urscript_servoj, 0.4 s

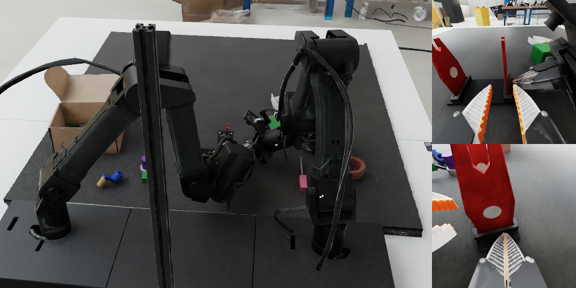R joints 15 119 43 18 -49 -50, 337 -89 19, 21 81 -54, 97 -25 0, 0. L joints -70 134 51 53 -70 -27, 282 -56 53, 98 1 -18, 1 -100 -2, 28. Camera -727 -118 813, 81 7 -59, 8 -100 0
servoj([0.2612, 2.0767, 0.7548, 0.3076, -0.8613, -0.8797]) # right
rq_move(255) # right
servoj([-1.2211, 2.3361, 0.8971, 0.9168, -1.2169, -0.4800]) # left
rq_move(176) # left

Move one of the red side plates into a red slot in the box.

servoj([0.2694, 2.1028, 0.7379, 0.3139, -0.8101, -0.8659]) # right
servoj([-1.1561, 2.4121, 0.9716, 1.0103, -1.1681, -0.4000]) # left
rq_move(175) # left
